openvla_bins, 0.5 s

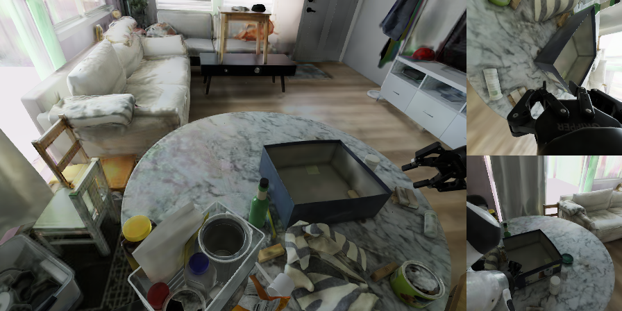R 503 60 651, -61 38 70, -62 -78 -11, 60. Camera 585, 5 -78 -63

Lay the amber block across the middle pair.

88 132 109 114 147 128 173
